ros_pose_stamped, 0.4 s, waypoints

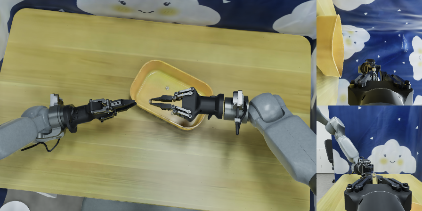R 474 12 183, -1 100 -9, 100 2 1, 12. L 466 71 178, 27 -94 22, 0 22 97, 20. Camera 114 -41 1333, 29 3 -96, 11 -99 0
right_pose: {position: {x: 0.4740, y: 0.0118, z: 0.1828}, orientation: {x: -0.515, y: -0.529, z: -0.477, w: 0.477}}
right_gripper: {position: 0.0124}
left_pose: {position: {x: 0.4657, y: 0.0714, z: 0.1781}, orientation: {x: 0.617, y: 0.106, z: 0.085, w: 0.775}}
left_gripper: {position: 0.0205}

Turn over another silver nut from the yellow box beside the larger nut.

right_pose: {position: {x: 0.4716, y: 0.0155, z: 0.1888}, orientation: {x: -0.502, y: -0.507, z: -0.497, w: 0.494}}
right_gripper: {position: 0.0077}
left_pose: {position: {x: 0.4650, y: 0.0592, z: 0.1821}, orientation: {x: 0.607, y: 0.110, z: 0.084, w: 0.783}}
